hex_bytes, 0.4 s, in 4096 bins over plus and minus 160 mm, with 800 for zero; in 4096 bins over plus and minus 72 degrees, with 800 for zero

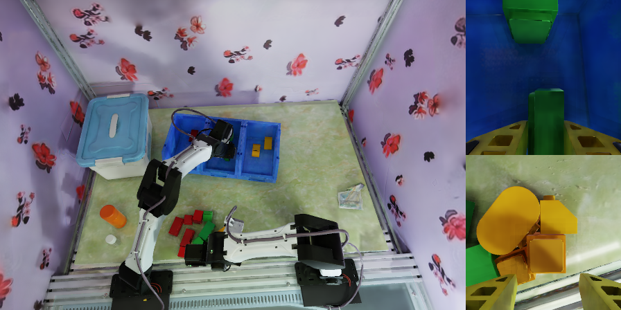R -23 895 193, 9 94 33, 96 0 -27, 45. L -39 919 593, 22 86 46, 97 -13 -22, 23. Camera 953, -1 85 53, 100 2 0

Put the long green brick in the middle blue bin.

8157FD9057F97FE8099107FA82B7AB7F67FB7FA96B
